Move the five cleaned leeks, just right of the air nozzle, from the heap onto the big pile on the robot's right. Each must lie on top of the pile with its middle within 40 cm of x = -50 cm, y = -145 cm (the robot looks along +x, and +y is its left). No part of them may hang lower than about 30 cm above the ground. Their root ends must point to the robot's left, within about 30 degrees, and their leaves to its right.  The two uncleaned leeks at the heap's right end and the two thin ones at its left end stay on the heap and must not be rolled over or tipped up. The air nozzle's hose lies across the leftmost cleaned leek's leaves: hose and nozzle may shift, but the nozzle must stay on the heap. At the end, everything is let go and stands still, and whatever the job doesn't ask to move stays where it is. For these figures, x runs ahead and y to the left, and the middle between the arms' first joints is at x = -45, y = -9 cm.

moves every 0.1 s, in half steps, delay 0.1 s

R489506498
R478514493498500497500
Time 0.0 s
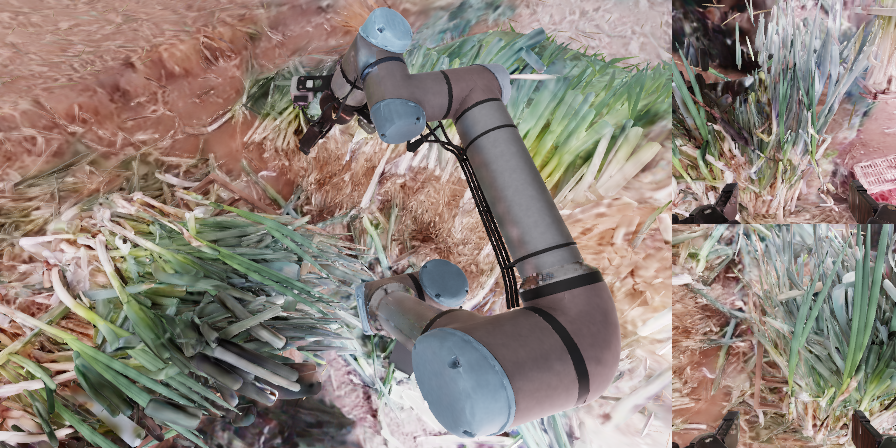C553 R488635406457587523448498414088 L359632187456586528447500415088

R448532485495500493494
R424548478495500489494
R384572466491502484487
R354590458489502481487
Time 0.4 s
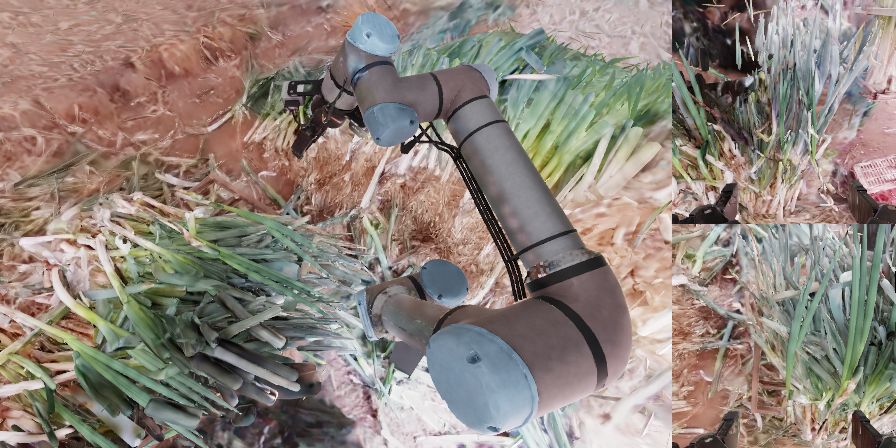C553 R481639404460589522448498414085 L359632187456586528447500415088

R328604449488502476483
R312614443487502475486
R301618441487502475483
R296622437487502475486
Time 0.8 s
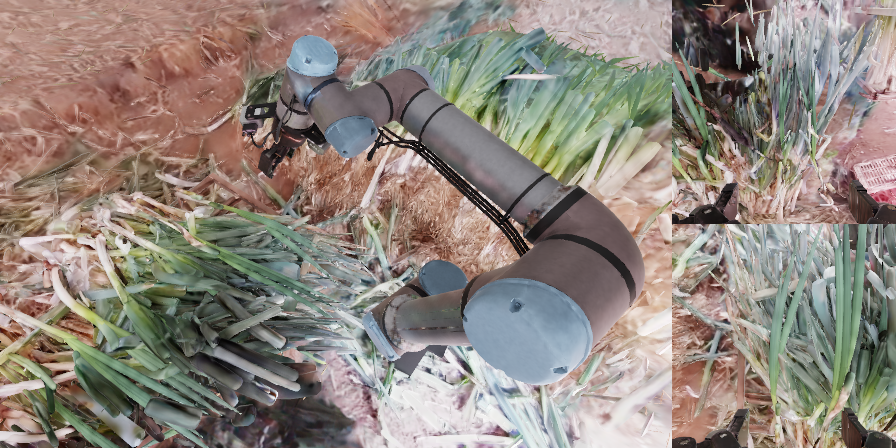C553 R461651399469594517447498415070 L359632187456586528447500415088

R293624437487502475483
R293626437487500475486
R294630439486500473485
R295632440486500473487
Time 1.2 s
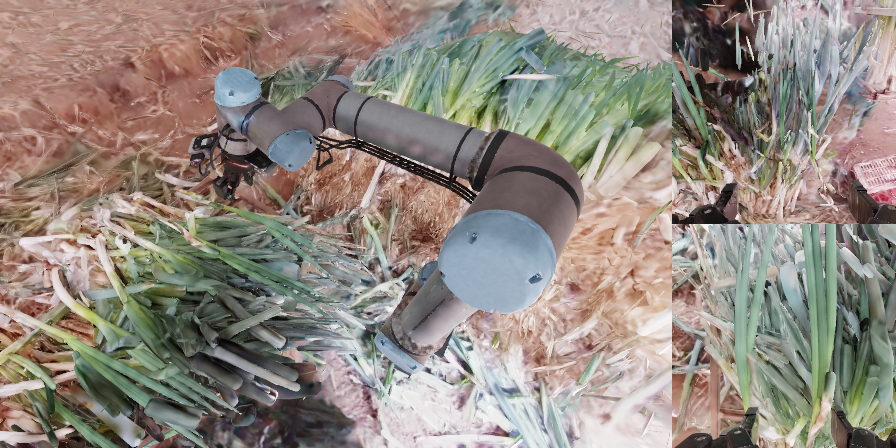C553 R436666392480597511447499415056 L359632187456586528447500415088

R296638442487500475488
R300642444487500475491
R312640450487500478493
R324636454488500479495
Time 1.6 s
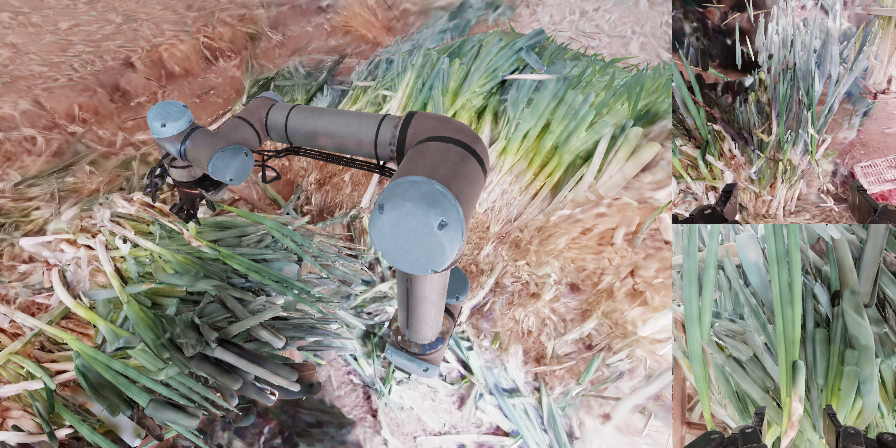C553 R411682386490599506446500416046 L359632187456586528447500415088

R349622461489502481500
R371608468491500484500
R400584475492500489500
R424566482494500492500
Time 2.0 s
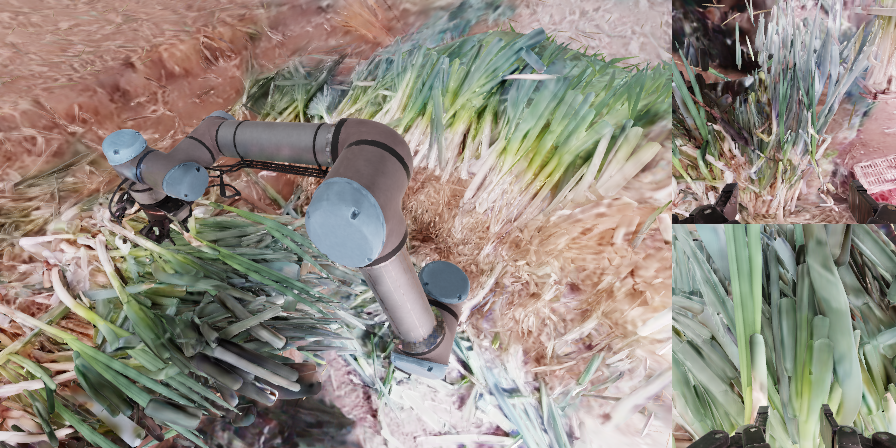C553 R394697382498600501446500416043 L359632187456586528447500415088

R452542487497500495500
R470526492
R484514494
R492506496
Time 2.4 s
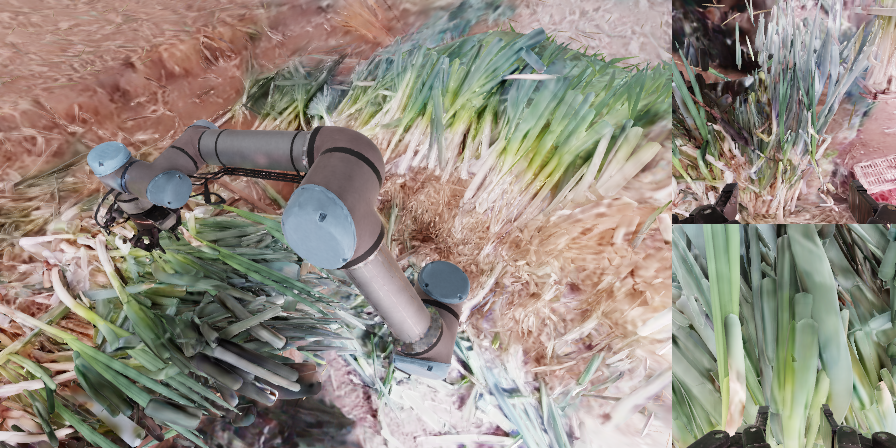C553 R388701380500600500446500416043 L359632187456586528447500415088

R496504498
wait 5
R502510499498500497500
R500522497495502493500
R502548496490502485500
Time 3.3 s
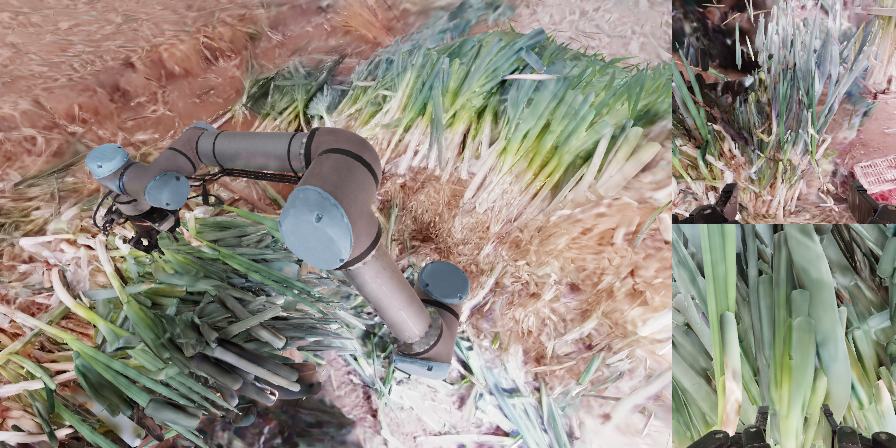C553 R388703380501600500446500416043 L359632187456586528447500415088

R504572495487502478500
R505590494486504476500
R505598494486504476500
R505594497487504482500
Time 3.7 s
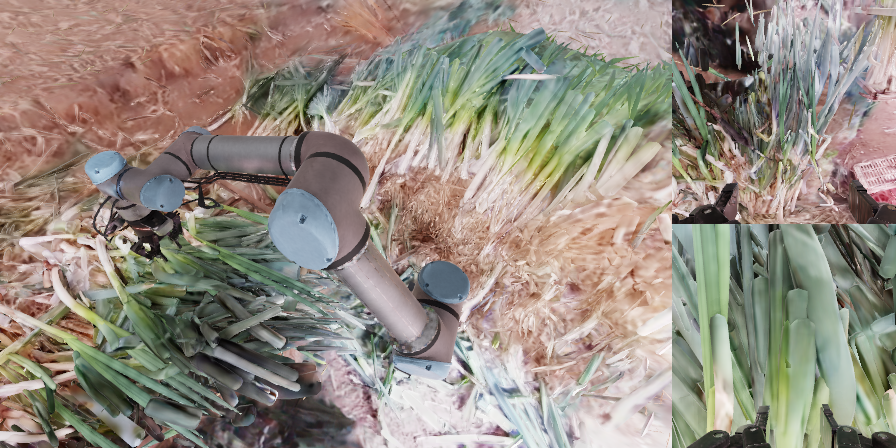C553 R388711378509599494445500416043 L359632187456586528447500415088

R503588500491502487500
R502570503494502492500
R502556503
R501536504
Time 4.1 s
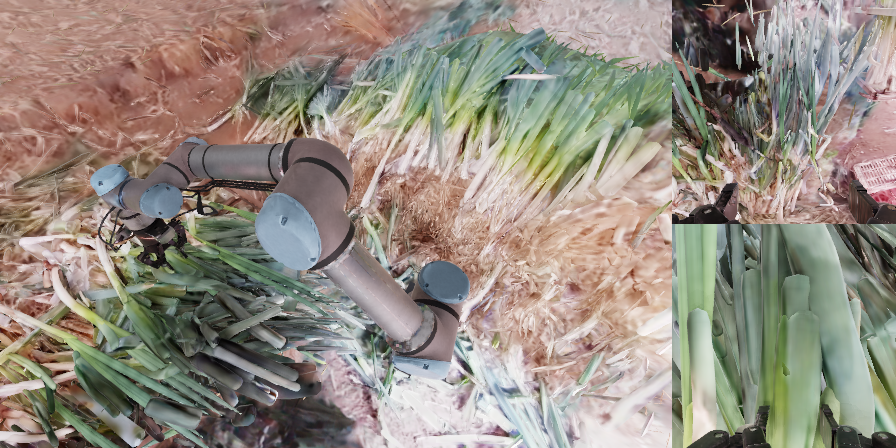C553 R388721378514598490445500417043 L359632187456586528447500415088

R502524503
R503514505
R503508505
R503504505
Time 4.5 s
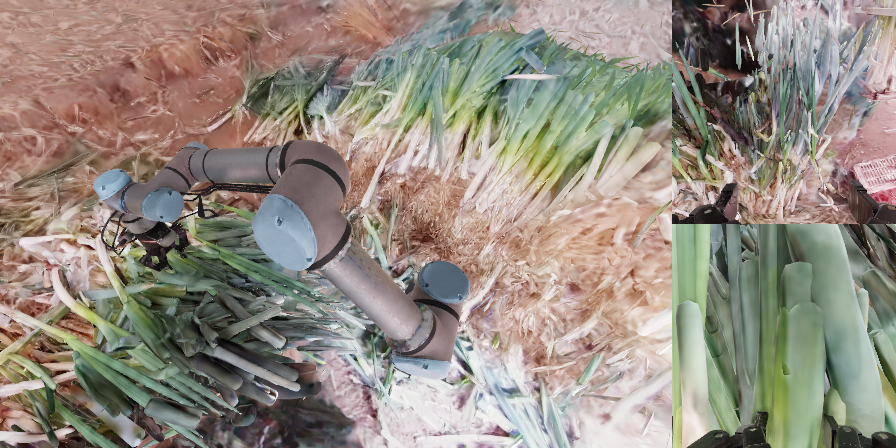C553 R388724378515598490445500417043 L359632187456586528447500415088

R503504505
R502502503
hold
hold
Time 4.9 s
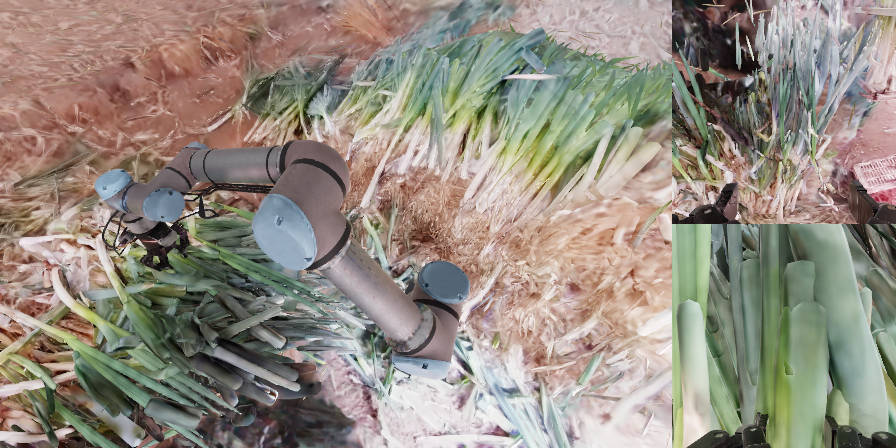C553 R388724378515598490444500417043 L359632187456586528447500415088

hold
hold
R500500500500500500460
R500500500500500500460
R500500500500500500460
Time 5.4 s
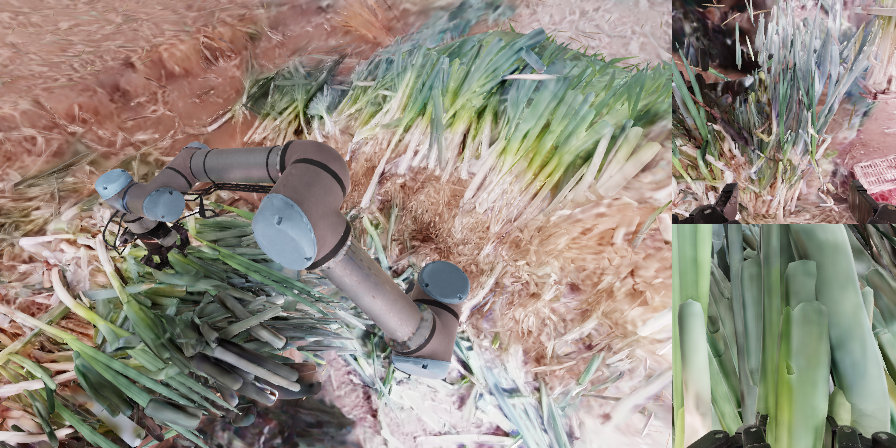C553 R388724379515598490444500417043 L359632187456586528447500415088

R500498500
R500498500500500500468
R499498498500500500476
R499488498500500500476
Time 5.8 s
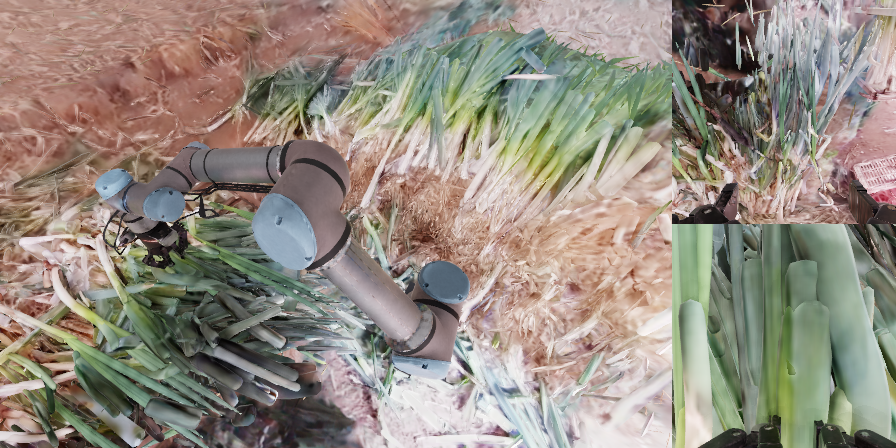C553 R388724379515598490444500417024 L359632187456586528447500415088

R499478498500500500476
R502448503
R503422508501498502490
R510394522501496502490
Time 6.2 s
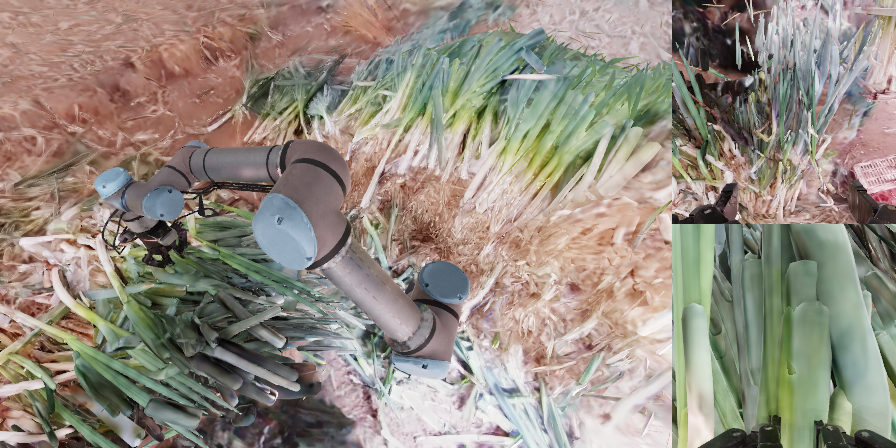C553 R389721379515598490444500417024 L359632187456586528447500415088

R518378536501494502490
R521388541501494502490
R521404541501494502490
R517434532
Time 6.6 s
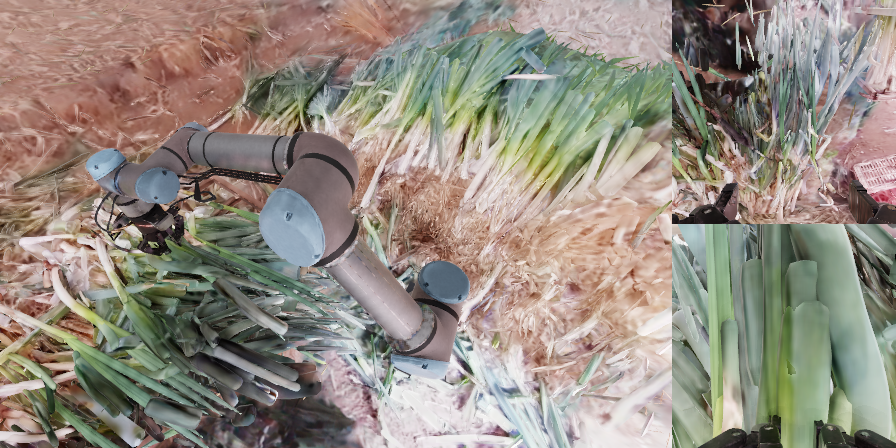C553 R391708382515598490446500416024 L359632187456586528447500415088

R510458522
R506474513
R503484508
R501490504
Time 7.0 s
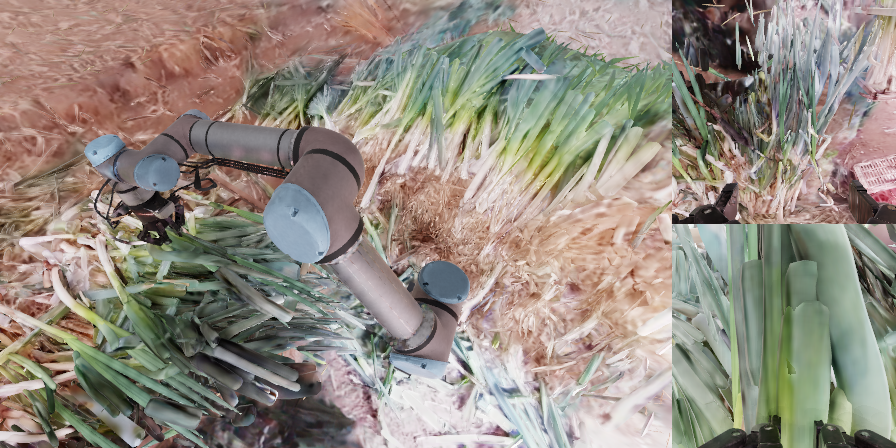C553 R392704385515598491447500415024 L359632187456586528447500415088

R500492503
R500494503
R500496503
hold
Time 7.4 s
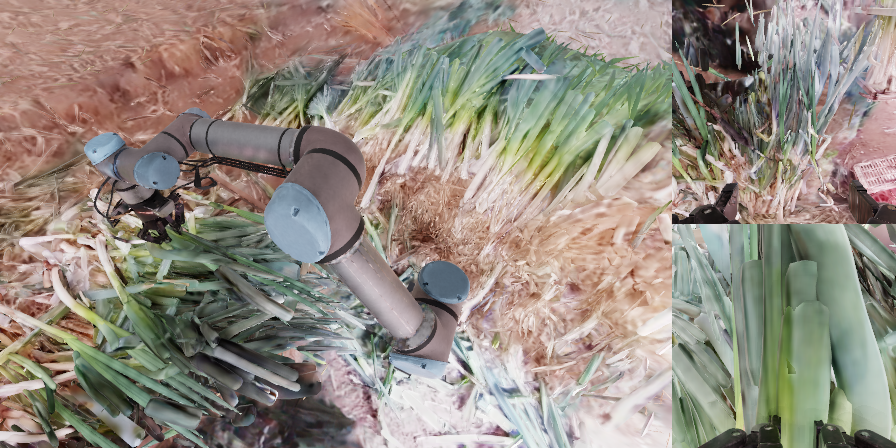C553 R392703385515598491447500415024 L359632187456586528447500415088

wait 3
R505500507500498500490
R509498516500496500490
R523496537500490500490
R534492556499486498490
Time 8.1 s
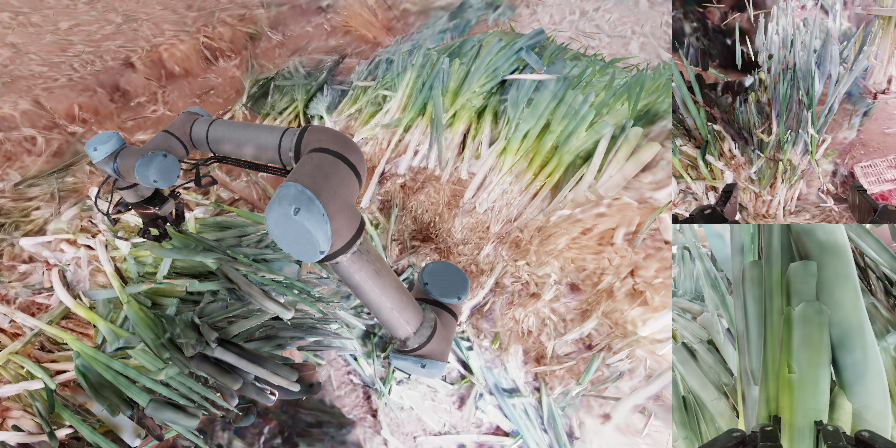C553 R392702386515599491448500415024 L359632187456586528447500415088

R555488583499478498490
R573482605499474498490
R598476627499468498490
R617472643499464498490
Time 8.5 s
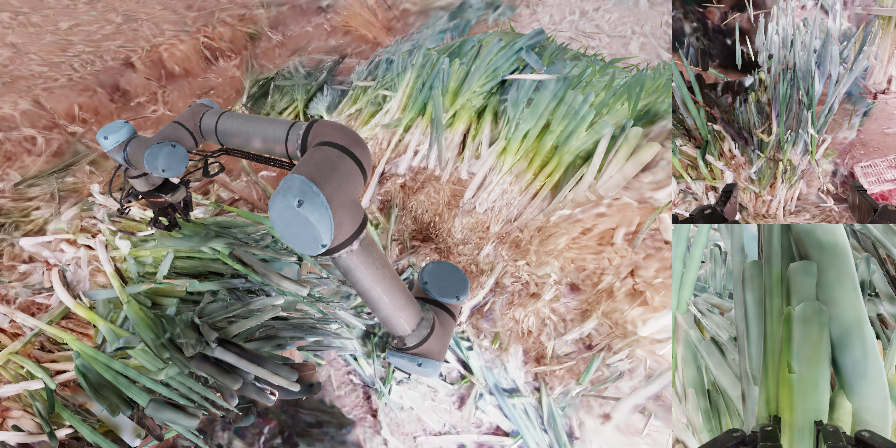C553 R399700397516598492456500410024 L359632187456586528447500415088

R635466652499460498490
R646462657498460497490
R656458654499458496490
R664456652499460496490
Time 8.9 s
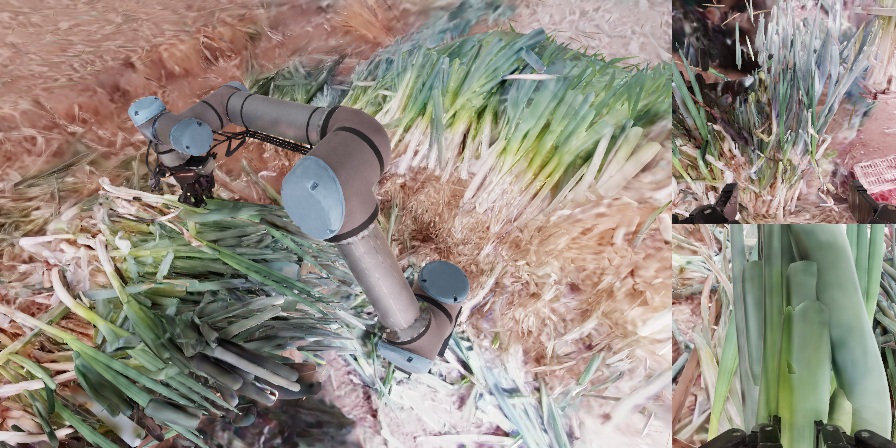C553 R415696416517598495472500404024 L359632187456586528447500415088

R670454647499460496490
R674452642499462496490
R681452637498462494490
R683450633498462494490
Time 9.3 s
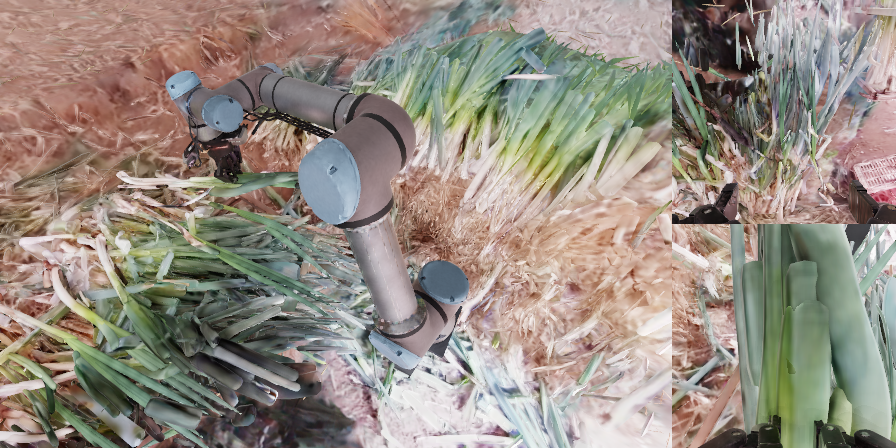C553 R436690434520598498488500401024 L359632187456586528447500415088

R687448628498464494490
R689448624498464494490
R693446619500464493490
R695446615500466493490
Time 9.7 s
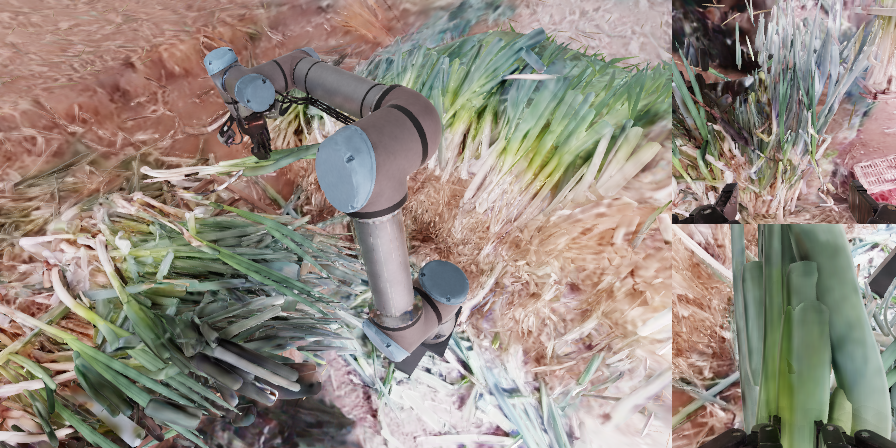C553 R458683450522598501503500400024 L359632187456586528447500415088

R696444614500466493490
R697444612500466493490
R699444610500466493490
R699444610501466494490
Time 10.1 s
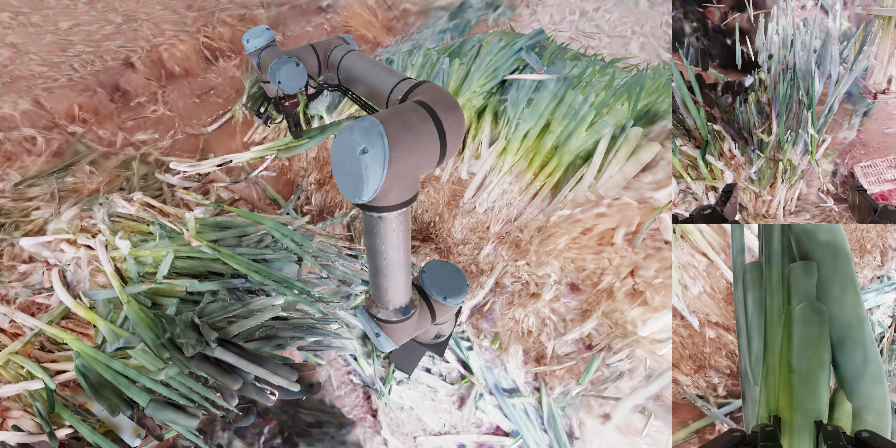C553 R482676464525597504518500402024 L359632187456586528447500415088

R700444609503468493490
R699444610503468493490
R700444609503468493490
R699444610503468493490
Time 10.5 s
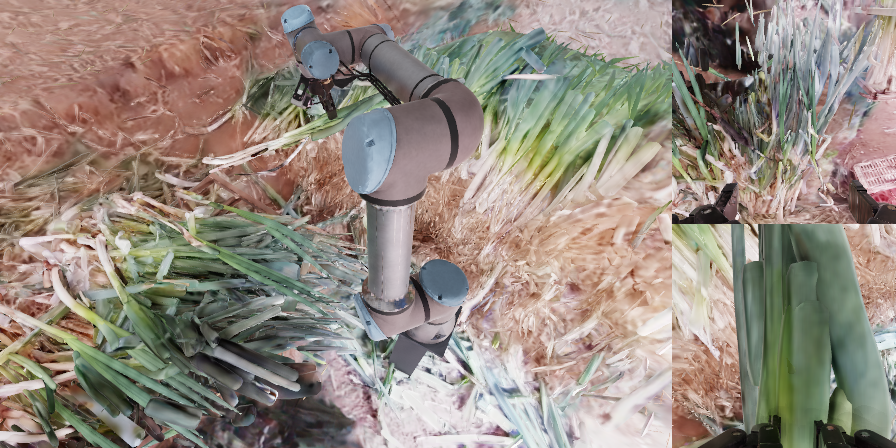C553 R505669478526596509531500405024 L359632187456586528447500415088

R700446609501466494490
R699446610503466493490
R701450611503468493490
R701452611503468493490
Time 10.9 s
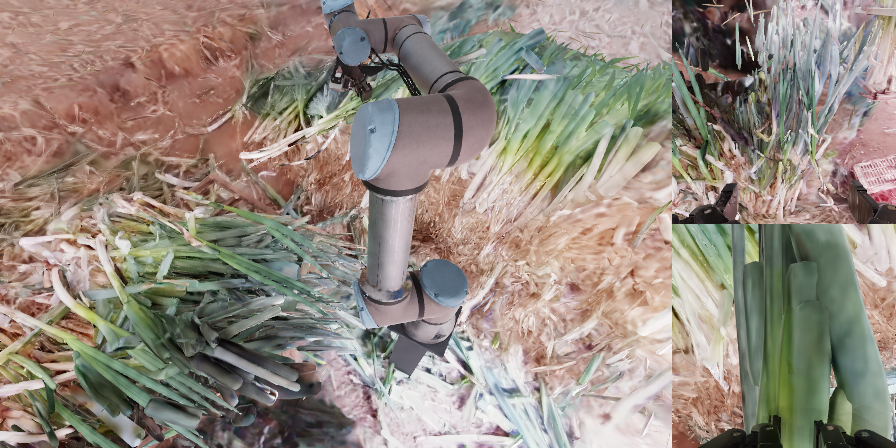C553 R529662491527595513544500410024 L359632187456586528447500415088

R703460613501468494490
R704466611502468496490
R704470611502470496490
R707476612502470496490
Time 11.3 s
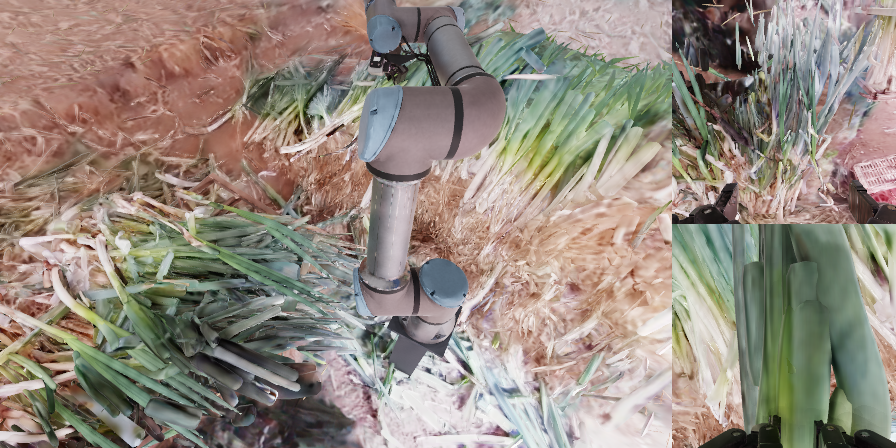C553 R554657505527595518556500417024 L359632187456586528447500415088

R707482612502470496490
R709486611500470497490
R709492611500472497490
R710498610502472499490
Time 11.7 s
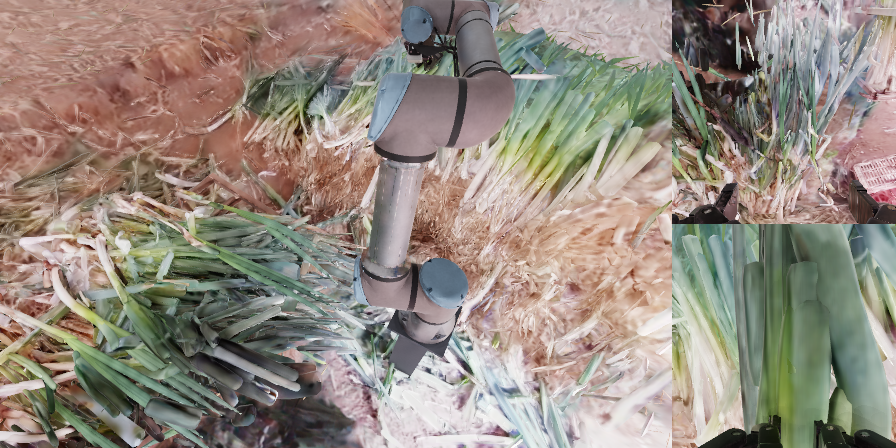C553 R575655517526594522564500424024 L359632187456586528447500415088

R710504610502474499490
R712510608502474499490
R708516606500474500490
R704522604500476500490
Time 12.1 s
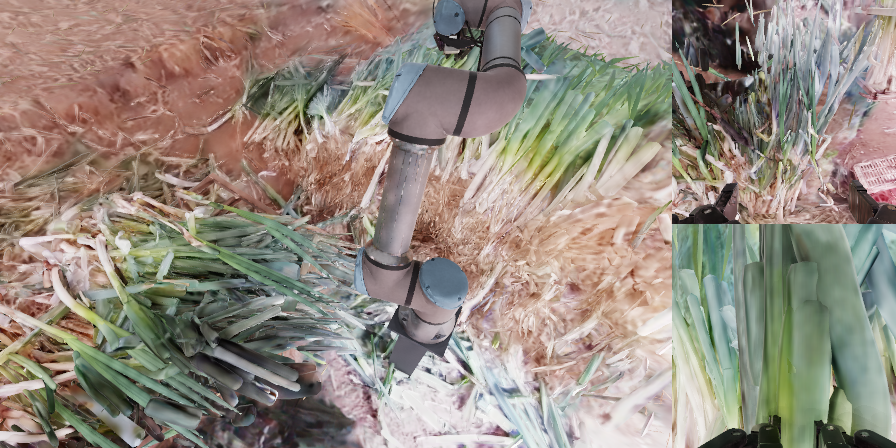C553 R604655532523594525574500432024 L359632187456586528447500415088

R690526594500478500490
R674528586500480500490
R647528571500484500490
R623526561498486501490
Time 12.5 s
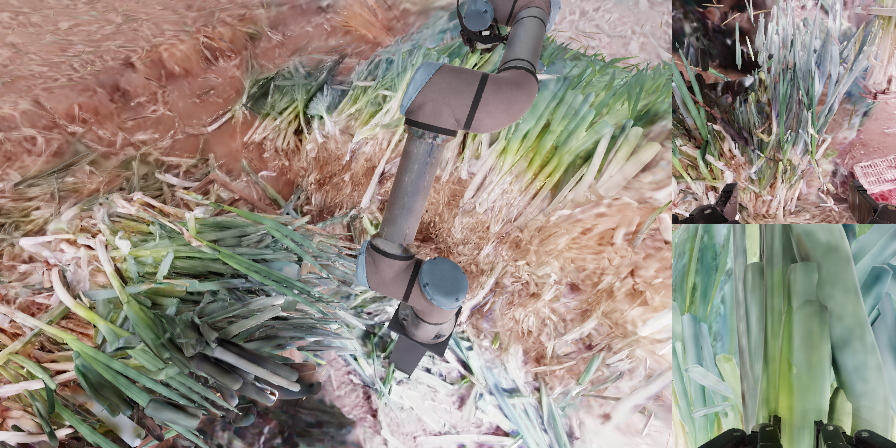C553 R626657543521594528579500439024 L359632187456586528447500415088

R595524546498490501490
R574520536498492501490
R548516523
R527512515
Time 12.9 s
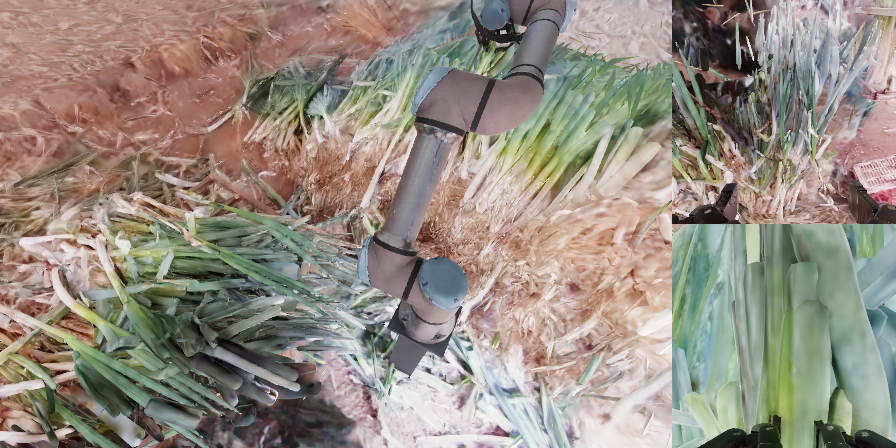C553 R637659549520594528582500443024 L359632187456586528447500415088

R516510509
R506508505
R502506503
R501506502
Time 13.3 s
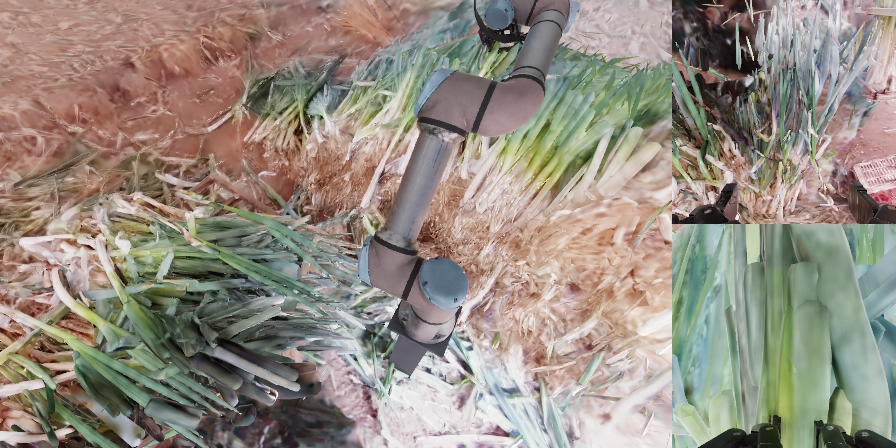C553 R639659550520594528582500443024 L359632187456586528447500415088

R500506500
R500504500
hold
hold
